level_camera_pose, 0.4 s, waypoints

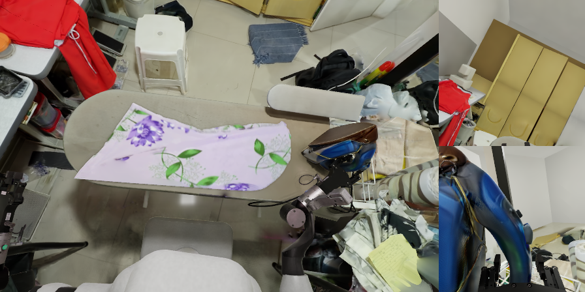R 519 745 205, 77 -23 60, 64 17 -75, 51. L -452 724 137, 11 -15 98, 86 -49 -17, 26. Camera 863, 11 94 32, 99 -12 0
R630686301577477560564517425051 L387681284511485598586451483026

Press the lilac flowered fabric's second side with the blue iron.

R628687300577478560564517425052 L387681284510485598586451483026
